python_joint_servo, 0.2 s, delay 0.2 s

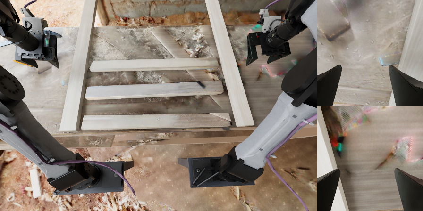R joints -25 130 113 -60 -1 -28, 418 -443 71, 22 -8 -97, 3 -100 9, 86. L joints 24 129 112 -59 0 24, 422 432 75, 23 10 -97, 0 -99 -10, 77. Camera 59 5 566, 33 -3 -94, -4 -100 2
right.servo_j([-0.442, 2.276, 1.979, -1.040, -0.021, -0.485])
right.gripper.move(0.086)
left.servo_j([0.413, 2.250, 1.960, -1.028, 0.001, 0.427])
left.gripper.move(0.077)

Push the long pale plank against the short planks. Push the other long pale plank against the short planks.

right.servo_j([-0.441, 2.310, 1.848, -0.890, -0.018, -0.479])
right.gripper.move(0.087)
left.servo_j([0.413, 2.284, 1.819, -0.876, 0.008, 0.425])
left.gripper.move(0.087)
